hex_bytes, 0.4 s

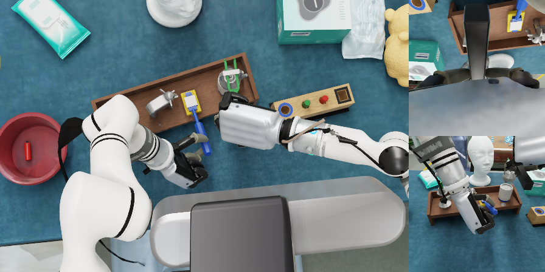R 66 874 193, -6 81 59, -99 0 -11, 17, tips -6 79 129, -6 122 136, -13 89 82, -31 89 77, -50 95 73. L 4 985 140, 77 30 57, 2 87 -49, 17, tips -6 74 128, -5 117 135, 6 83 82, 24 84 76, 43 90 74. Camera 1111, 0 99 15, 100 0 0

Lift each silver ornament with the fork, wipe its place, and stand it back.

800800800800800800FFF8008008008008008008008008008008008008008008009CB90375B800800800FFF800800800800800800800800800800800800800800800
